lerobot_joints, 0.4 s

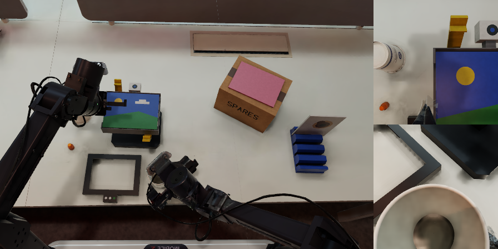R joints 56 87 44 -2 9 5, 243 6 68, 51 50 -70, 71 -70 2, 87. L joints -23 99 105 -68 -11 -17, 407 176 206, 47 -2 -88, -4 -100 0, 0. Camera 8 -11 957, 41 -6 -91, -2 -100 6
{"right_j1.pos": 56.5, "right_j2.pos": 86.6, "right_j3.pos": 44.3, "right_j4.pos": -2.1, "right_j5.pos": 8.8, "right_j6.pos": 5.4, "right_grip.pos": 99, "left_j1.pos": -22.5, "left_j2.pos": 98.7, "left_j3.pos": 105.2, "left_j4.pos": -67.6, "left_j5.pos": -11.3, "left_j6.pos": -17.4, "left_grip.pos": 0}

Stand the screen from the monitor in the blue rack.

{"right_j1.pos": 57.7, "right_j2.pos": 76.7, "right_j3.pos": 46.2, "right_j4.pos": -14.0, "right_j5.pos": 9.8, "right_j6.pos": 6.1, "right_grip.pos": 100, "left_j1.pos": -22.6, "left_j2.pos": 97.4, "left_j3.pos": 97.5, "left_j4.pos": -61.1, "left_j5.pos": -11.4, "left_j6.pos": -17.8, "left_grip.pos": 0}
